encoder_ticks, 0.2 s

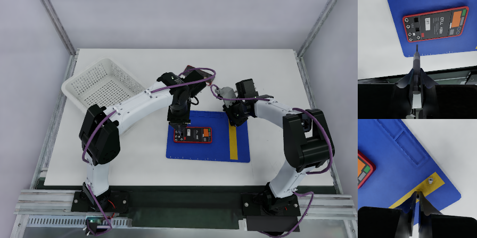R joints 15 100 56 -22 -12 -26, 337 -195 21, 32 31 -89, 69 -73 0, 9. L joints -47 111 100 -70 -4 -40, 251 25 132, 14 -6 -99, -11 -99 4, 14. Camera -157 15 946, 48 1 -88, 2 -100 -1
2219,3182,2690,1795,1911,1756,9,1509,3308,3183,1251,1997,1588,14

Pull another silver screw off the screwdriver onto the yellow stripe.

2218,3214,2715,1799,1909,1769,4,1482,3326,3205,1276,2015,1968,0
